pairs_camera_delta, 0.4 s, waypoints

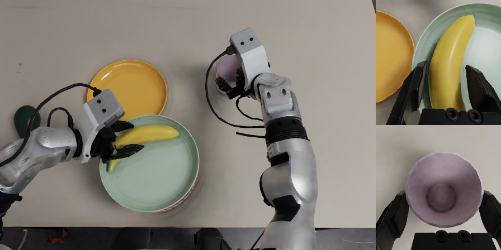R 105 -120 702, -33 -35 88, 89 -43 16, 75. L -107 24 600, 68 -5 73, 47 79 -39, 46. Camera 685, 0 -37 -93

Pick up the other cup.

R: position x=-35 y=-7 z=-47 rotation rx=+6.7 ry=-15.6 rz=+1.1 grip=-17 | L: position x=-33 y=+0 z=-46 rotation rx=-0.2 ry=+1.2 rz=-0.3 grip=-1
